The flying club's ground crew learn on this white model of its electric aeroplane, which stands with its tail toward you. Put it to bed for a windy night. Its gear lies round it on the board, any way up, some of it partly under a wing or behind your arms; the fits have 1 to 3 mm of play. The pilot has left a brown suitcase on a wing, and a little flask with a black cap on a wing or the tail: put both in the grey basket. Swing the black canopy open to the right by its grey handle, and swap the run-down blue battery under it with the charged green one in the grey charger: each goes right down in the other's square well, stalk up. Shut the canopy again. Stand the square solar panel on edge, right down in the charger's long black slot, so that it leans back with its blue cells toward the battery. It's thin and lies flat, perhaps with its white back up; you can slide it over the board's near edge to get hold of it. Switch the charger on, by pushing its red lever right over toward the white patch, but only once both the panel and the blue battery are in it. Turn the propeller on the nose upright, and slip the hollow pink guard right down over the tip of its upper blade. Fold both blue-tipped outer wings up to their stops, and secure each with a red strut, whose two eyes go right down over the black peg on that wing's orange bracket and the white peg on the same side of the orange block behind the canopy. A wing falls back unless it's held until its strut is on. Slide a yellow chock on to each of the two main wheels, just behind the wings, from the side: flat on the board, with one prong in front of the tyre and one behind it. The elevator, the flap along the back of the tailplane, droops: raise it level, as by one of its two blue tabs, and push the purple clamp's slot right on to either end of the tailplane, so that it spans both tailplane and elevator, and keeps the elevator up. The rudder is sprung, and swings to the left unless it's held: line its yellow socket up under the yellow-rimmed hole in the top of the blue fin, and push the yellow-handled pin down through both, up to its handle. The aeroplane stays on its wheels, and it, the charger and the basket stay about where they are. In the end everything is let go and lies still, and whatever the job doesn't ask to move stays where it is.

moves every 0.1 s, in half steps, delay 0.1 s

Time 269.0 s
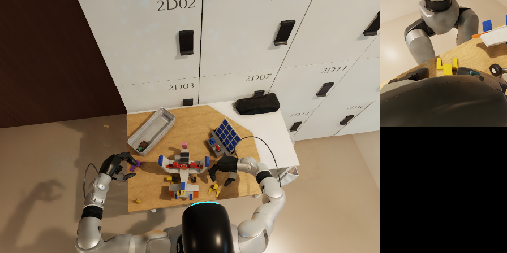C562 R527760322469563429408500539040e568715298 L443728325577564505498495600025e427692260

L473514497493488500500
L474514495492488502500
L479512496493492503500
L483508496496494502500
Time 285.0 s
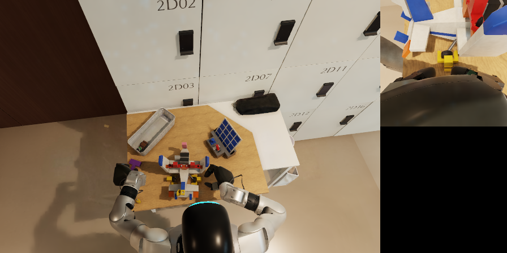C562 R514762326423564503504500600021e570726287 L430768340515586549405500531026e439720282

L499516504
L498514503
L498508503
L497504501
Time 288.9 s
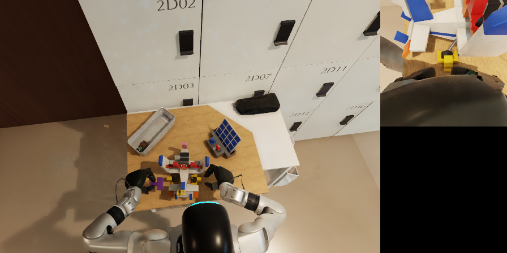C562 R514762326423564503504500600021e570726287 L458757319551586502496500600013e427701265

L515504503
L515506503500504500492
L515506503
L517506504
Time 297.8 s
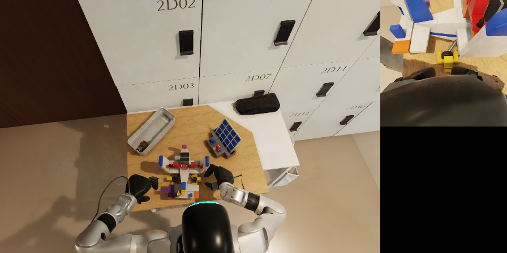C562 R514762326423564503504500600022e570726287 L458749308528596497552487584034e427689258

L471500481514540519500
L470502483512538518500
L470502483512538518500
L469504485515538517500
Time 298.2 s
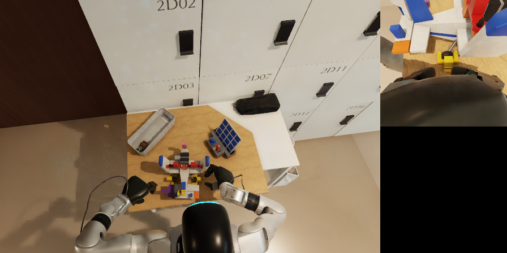C562 R514762326423564503504500600022e570726287 L454749304518598500572487568034e427688258

L471506486515540517500
L470512488516540520500
L472518489514540519500
L473522490515536517500
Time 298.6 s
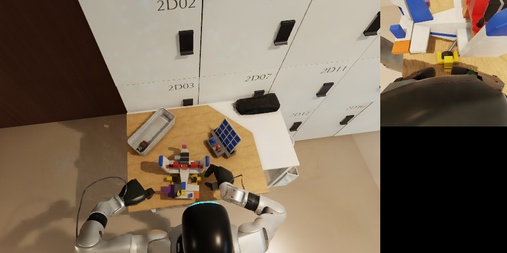C562 R514762326423564503504500600022e570726287 L449751301508600506588490546034e427689258

L475522491513530513500
L478520493511524512500
L483516496506514509500
L486514496503510507500
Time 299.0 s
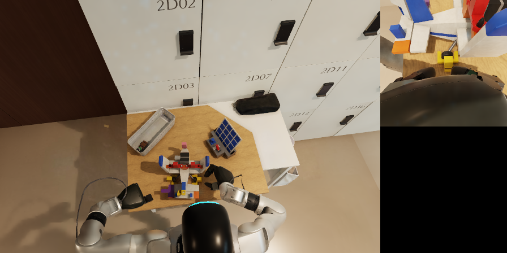C562 R514762326423564503504500600022e570726287 L446755300502599513596494528034e427691259

L489512495504508505500
L487514494504510505500
L487514494506510506500
L486514496506510506500
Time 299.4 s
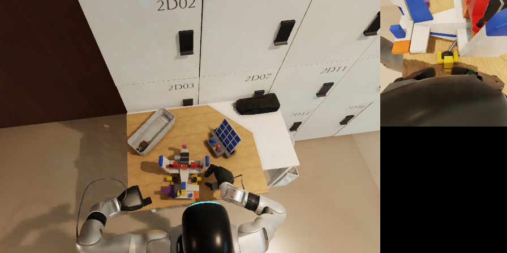C562 R514762326423564503504500600022e570726287 L444757299500599515598497521034e427692259

L489510498504508505500
L494506498
L496502499
hold
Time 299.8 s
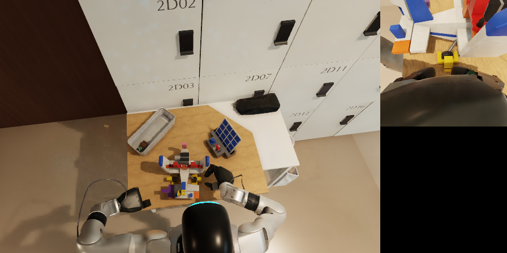C562 R514762326423564503504500600022e570726287 L443759298498598517599500515034e427693260

hold
L494510517
L494516532499496497500
L494516527
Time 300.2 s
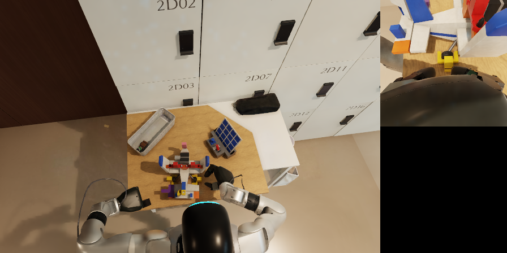C562 R514762326423564503504500600022e570726287 L443760300499598517599499516034e427694260

L490518515
L493520507
L497522508
L496518507
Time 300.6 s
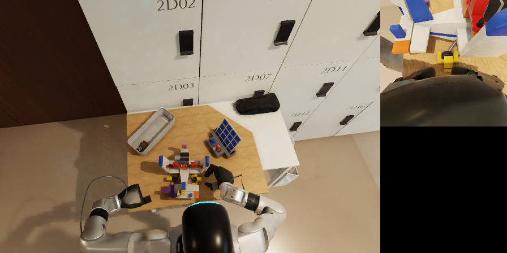C562 R514762326423564503504500600022e570726287 L443763303499599517599498516034e427699263

L497518505
L496516502
L496516502
L496516502
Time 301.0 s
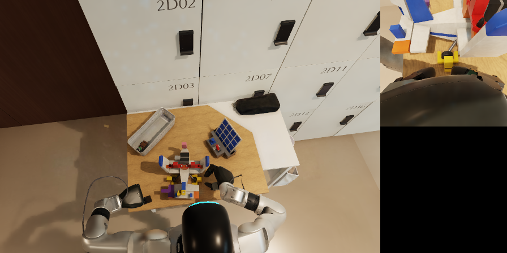C562 R514762326423564503504500600022e570726287 L442766303499599517599498516034e427702264

L497512501
L497506501
hold
hold
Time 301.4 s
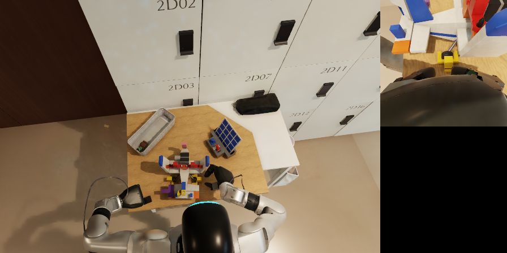C562 R514762326423564503504500600022e570726287 L442768303498599517599499517034e427703265

hold
L500500500500498500464
L500500500500498500464
L500500500500498500476
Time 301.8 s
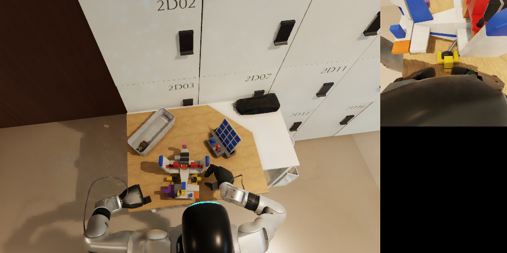C562 R514762326423564503504500600022e570726287 L442768303498599517599499517019e427703265

L500500500500500500491
L500500500500500500491
L500500500500500500491
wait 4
R505478496505502515510 L500480500
R509456494509502530510 L500460500
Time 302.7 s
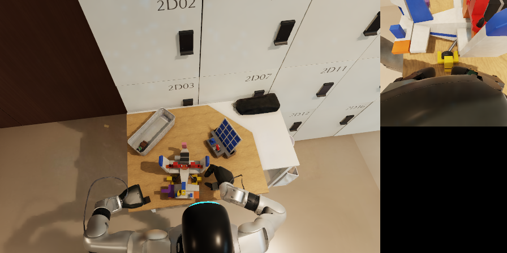C562 R514762326423563503504500600022e571725286 L442768303498599517598499517013e427702265

R509436494513502542509 L505442503498500496492
R503426495516500549507 L512438508495500492492
R503422495517500551506 L521422511485498486492
R505420496518500550505 L526406512477496480492
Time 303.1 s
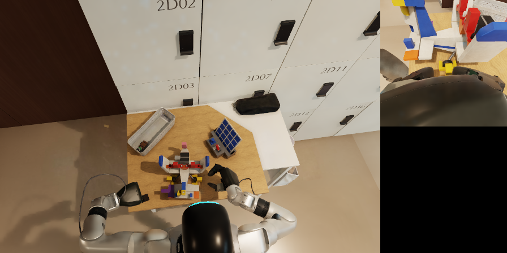C562 R517753324411545508507496600026e577722279 L442759304499599515598498518013e427697264

R505418496518500550505 L533386512471494474492
R508420495518502550505 L532380509467494474492
R509420494517502551505 L536372511466494471492
R509422494518502550505 L536372511467494469492
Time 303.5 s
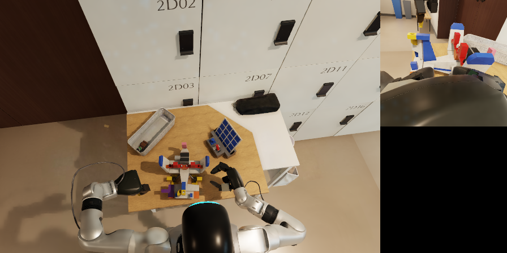C562 R519741323402518513511490599027e582720271 L447740307510599499597490522013e428692267

R512422493516502549505 L538374508467494467492
R512422493516502549505 L538378508465494465492
R513422494516500549505 L537402510461494465492
R513422494516500549500 L531428511458490466492
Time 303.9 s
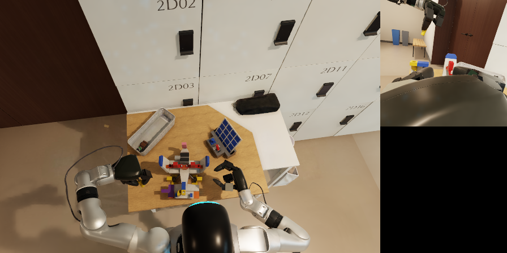C562 R522729322402489515517485597027e583719266 L453717310525595482594480526012e430686273

R519420500518498545500e493514481 L529452514458488466492
R524418506520498542500e493512488 L530462517461488468492
R521438509516498530500 L523474515475492476492e502508508
R524444522517494514500 L523474515481494481492e499510504
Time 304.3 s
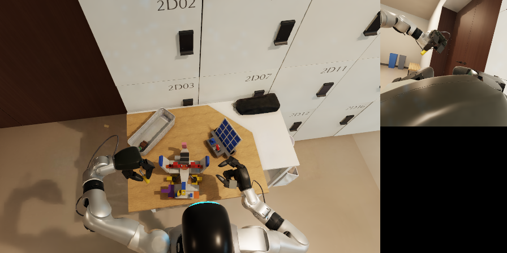C562 R525716322408463511520479596027e582720264 L458709312542582462588472538012e433683278

R526444536521490504500 L525474516484496480492
R529442540524490499500 L529472519484498480492
R531452548524488489500 L533478519478496476492
R531458556524486478500 L536480521472494473492
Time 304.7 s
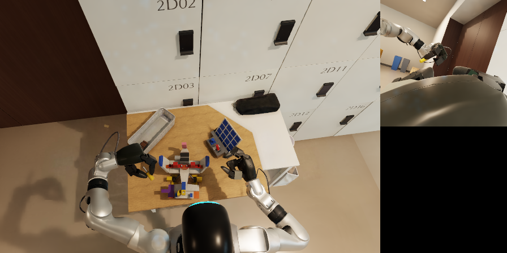C562 R528707327408460500514467593028e583718269 L462707314552572454584468545012e433684279

R532466564523486468500 L541482522469494470492
R532476564521488464500 L539484521467494469492
R530480560521490464500 L539488521467494469492
R528484556520490463500 L540488523467494469492
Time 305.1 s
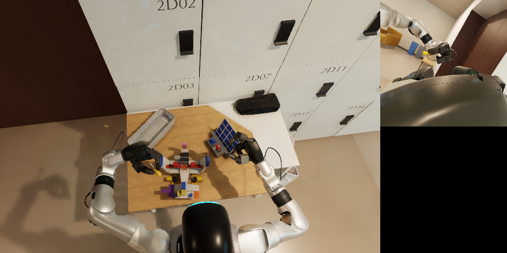C562 R532700337404479484497451587028e582714278 L468705317564552444576466555012e434686282

R521486549520490463500 L540490523467494469492
R515486543520488463500 L540490523467494469492
R503484533521486464500 L538490522469494470492e502524511
R496482524521486464500 L541488522469494470492e502528508
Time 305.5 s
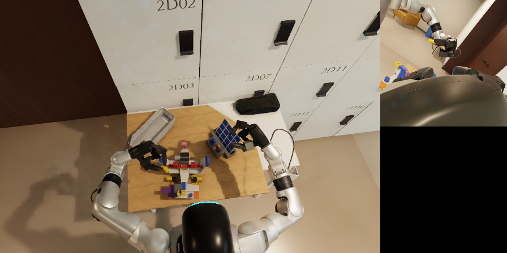C562 R533696344403504474477443578028e579710288 L475705321574526438567467566012e435688285

R482482510521484464500 L541486522472494470492
R472482499521484464500 L545484519472496470492
R455480481523480465500 L542486520470494469492
R442478467522480466500 L539490521469494470492
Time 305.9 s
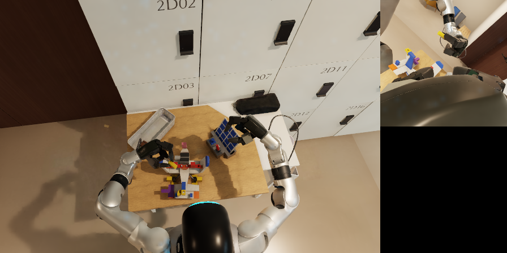C562 R529694345410530467455440567028e575705295 L481705324579500439558471576012e436693287

R456484472516486479500 L526490515481496481492e502526504
R456482469515488481500 L525490514483496482492e502530501
R449478465516486479500 L529486514484498480492
R452476467515486481500 L530484512488500482492
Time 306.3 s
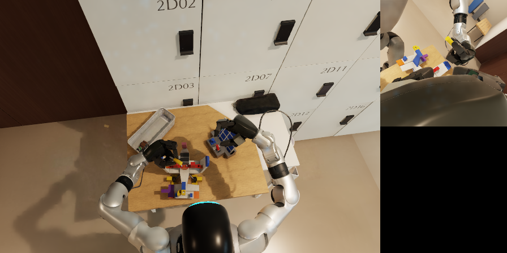C562 R520692340420547462440443556028e574702297 L485706327581480445551477583012e436698288

R451498476518482483500 L532486513482498476492
R450514484520478487500 L531490515478496476492
R459514490515482491500 L527490510483498479492e506532502
R476520504513486499500 L526490512483496479492e506536499
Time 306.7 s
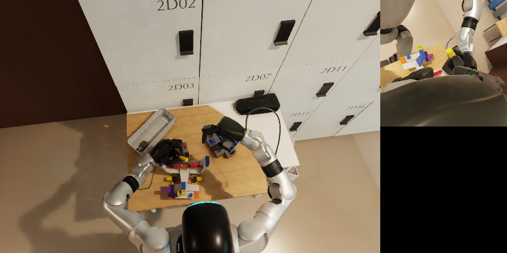C562 R511693335431559458428445541028e571701299 L490706329579462451546484587012e438701289

R487524513511488502500 L530486512483496479492
R490520512509488504500 L531482511488500482492
R497508508505494503500 L527486510486498481492
R502498504 L524490511484498480492e512534500
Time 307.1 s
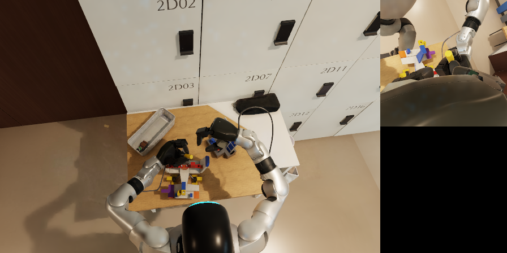C562 R508697336435562456424443533028e568703302 L494707331576449459542491590012e439707289

R502494501 L525490509484498480492e513540499
R501492503 L520482506494500487492
R501492503 L518478505498500489492
R501492503 L518484505496500488492
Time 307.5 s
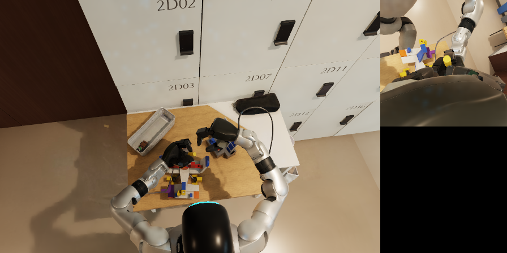C562 R508698336435562456424443532028e568703302 L497707333571437468539497592012e441712289

R500490500 L519488503493500486492
R498492499 L518488505490498486492e513532494
R498492499 L517488504492498487492e513534492
R498494499 L512482500500500493492
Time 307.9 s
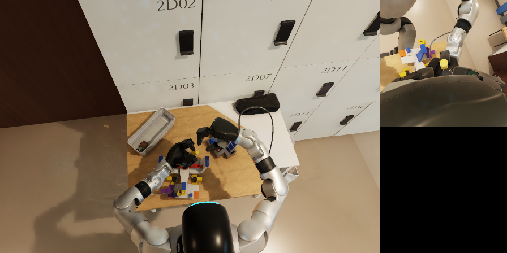C562 R508698336434561456425443533028e567703302 L500709335567430476537503593012e442715289

R500496500 L507476500507502497492
L505482496508502498492
L505484496507502497492
L505484496507502497492
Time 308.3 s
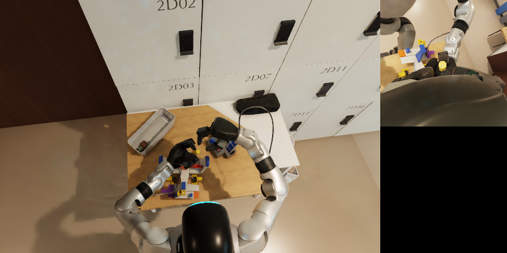C562 R508697336434561456425442532028e567703302 L500708335566429477537504593012e443717288

L505486496507502497492
L505488496
L504490498
L501494498
